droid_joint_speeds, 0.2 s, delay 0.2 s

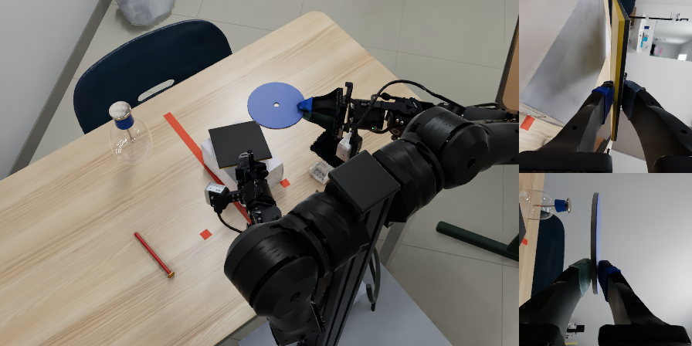R joints -18 61 -15 101 -38 -26 28, 286 -136 271, 68 73 0, 0 0 100, 4. L joints 5 9 22 76 -79 0 -1, 333 -36 127, 88 -37 -30, 27 -12 95, 6. Camera -210 326 1150, 42 -31 -86, -59 -81 0

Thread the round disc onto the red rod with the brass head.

[-0.01, 0.00, 0.01, 0.00, -0.01, 0.01, 0.01, 1.00, -0.11, 0.01, 0.12, 0.23, -0.10, 0.99, -0.10, 0.70]
